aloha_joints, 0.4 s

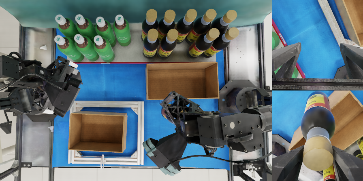R joints 6 5 -30 0 115 -38, -41 -114 379, 0 0 -100, 71 71 0, 34. L joints 17 -27 13 -14 89 43, 32 204 336, -15 -31 -94, -90 45 0, 53. Camera 3 2 870, 6 2 -100, 0 -100 -2
[0.303, -0.469, 0.225, -0.245, 1.550, 0.744, 0.88, 0.113, 0.092, -0.530, 0.007, 2.006, -0.671, 0.57]

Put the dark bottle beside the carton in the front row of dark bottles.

[0.303, -0.469, 0.225, -0.245, 1.550, 0.744, 0.89, -0.032, 0.046, -0.518, -0.001, 2.037, -0.802, 0.00]
